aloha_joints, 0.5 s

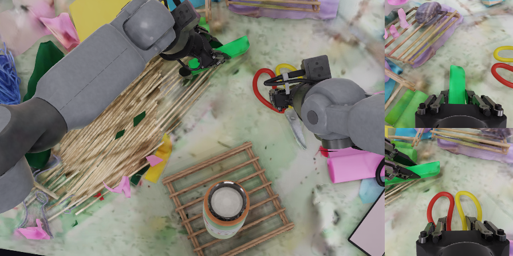R joints 31 51 -109 89 122 -7 22, 581 -201 49, 48 14 -87, 28 -96 0, 39. L joints 0 -84 50 -35 -38 28 31, 670 -80 44, 30 -53 -79, -86 -50 0, 32. Camera 121 -28 1081, 34 1 -94, 3 -100 0
[-0.003, -1.469, 0.868, -0.617, -0.665, 0.485, 0.536, 0.36, 0.546, 0.882, -1.907, 1.557, 2.133, -0.117, 0.382, 0.44]

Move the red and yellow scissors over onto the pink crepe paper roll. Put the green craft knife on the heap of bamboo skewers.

[-0.032, -1.384, 0.904, -0.769, -0.739, 0.534, 0.494, 0.00, 0.546, 0.856, -1.886, 1.547, 2.125, -0.145, 0.380, 0.00]
